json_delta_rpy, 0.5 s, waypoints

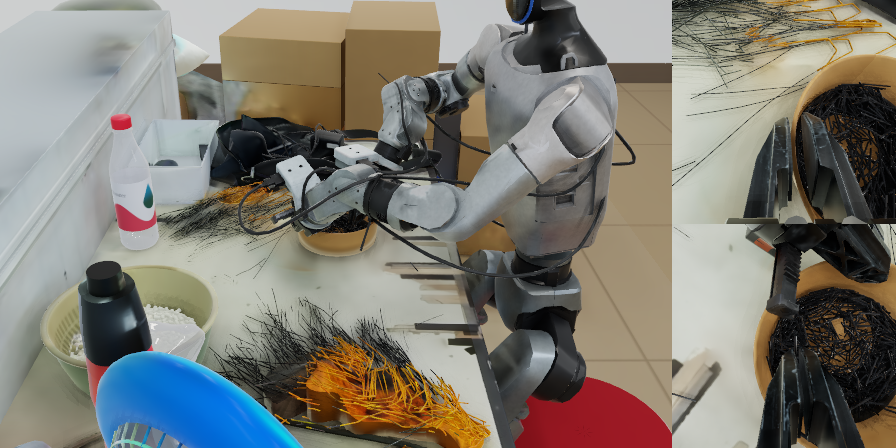R 243 -97 54, 50 29 -82, 50 -87 0, 1. L 334 -114 40, 24 -75 -62, -90 -41 15, 6. Camera 367 914 612, -8 -87 -49, -100 9 0

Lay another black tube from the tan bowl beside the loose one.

{"right": {"position": {"x": -20.5, "y": -0.9, "z": 20.8}, "rotation": {"roll": 0.3, "pitch": -0.5, "yaw": 2.6}, "grip": 0.00}, "left": {"position": {"x": 1.7, "y": 1.4, "z": 0.1}, "rotation": {"roll": 0.1, "pitch": -0.2, "yaw": 0.4}, "grip": 0.05}}
